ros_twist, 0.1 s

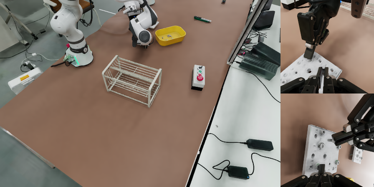R 339 -144 56, -34 69 -64, -28 58 77, 0. L 266 -139 71, 59 -48 -65, -63 -77 0, 8. Camera 861 -1133 869, -30 51 -81, 87 50 -1

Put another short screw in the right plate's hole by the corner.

right_twist: {linear: {x: -0.003, y: -0.005, z: -0.010}, angular: {x: 0.00, y: 0.00, z: 0.00}}
right_gripper: {position: 0.000}
left_twist: {linear: {x: -0.002, y: -0.094, z: -0.026}, angular: {x: 0.00, y: 0.00, z: 0.00}}
left_gripper: {position: 0.000}
